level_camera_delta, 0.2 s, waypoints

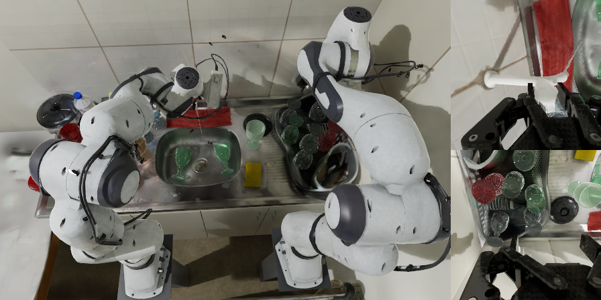R 322 773 653, -1 99 15, -100 0 -6, 88. L -125 914 735, -5 87 50, -10 49 -87, 37. Camera 1174, 0 89 46, 100 0 0

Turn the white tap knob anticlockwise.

L502499501501500499512
